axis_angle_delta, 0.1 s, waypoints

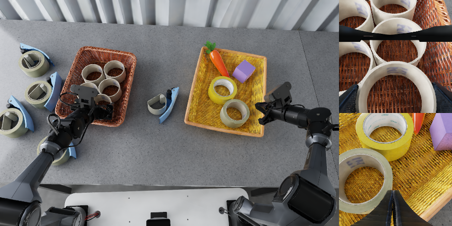R 349 -368 113, 56 41 -72, 59 -81 0, 0. L 386 207 78, 69 -16 -70, -23 -97 0, 82. Camera -2 -1 868, 40 -5 -92, -4 -100 4

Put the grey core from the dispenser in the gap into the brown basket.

right position: 0.1 -0.1 0.3; rotation: -0.20 -0.96 -0.19 0.3
left position: 0.2 -0.1 0.3; rotation: -0.37 -0.62 0.70 0.7; gripper: 7.2
